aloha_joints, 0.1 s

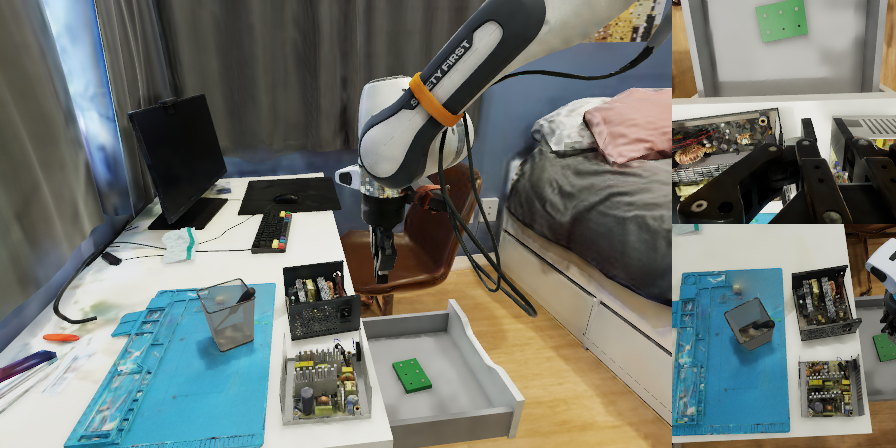R joints -9 9 22 -130 -7 140 -49, 525 122 161, 2 -1 -100, -93 37 -3, 15. Camera -1 456 535, 83 -38 -40, -43 -90 -2
[-0.153, 0.162, 0.386, -2.261, -0.127, 2.441, -0.857, 0.17]

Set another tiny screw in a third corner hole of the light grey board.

[-0.198, 0.205, 0.363, -2.230, -0.106, 2.437, -0.969, 0.17]
